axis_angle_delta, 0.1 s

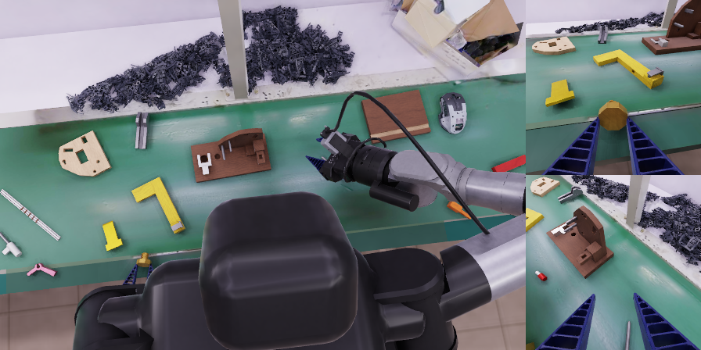R 338 -171 136, 48 61 -63, 78 -62 0, 51. L 96 303 31, 94 -13 -32, -13 -99 1, 35. Camera 82 -11 1159, 20 -2 -98, -11 -99 0

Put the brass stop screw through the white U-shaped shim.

right position: 0.0 0.0 0.0; rotation: -0.51 0.39 0.76 0.1; gripper: 5.0
left position: -1.1 0.0 2.5; rotation: -0.91 0.01 0.41 2.5; gripper: 0.0
